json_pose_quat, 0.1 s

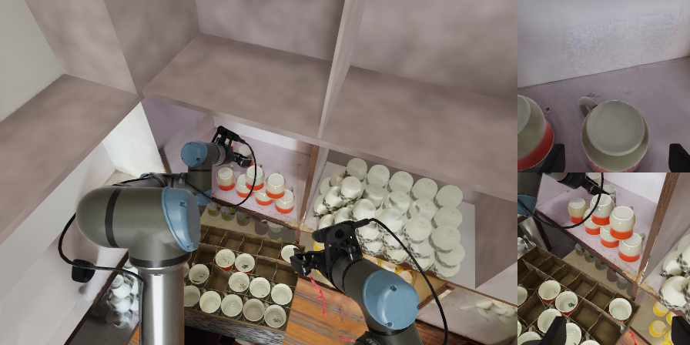R 454 -40 273, 56 43 -71, 61 -80 0, 87. L 847 293 71, 70 -23 -67, -31 -95 0, 87. Camera 80 -20 1002, 59 19 -78, 30 -95 0
{"right": {"position": [0.454, -0.040, 0.273], "rotation": [0.121, -0.876, -0.296, -0.362], "gripper": 0.087}, "left": {"position": [0.847, 0.293, 0.071], "rotation": [0.062, 0.903, -0.145, 0.400], "gripper": 0.087}}

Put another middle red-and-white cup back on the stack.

{"right": {"gripper": 0.088}, "left": {"position": [0.856, 0.290, 0.061], "rotation": [0.062, 0.903, -0.144, 0.401], "gripper": 0.088}}
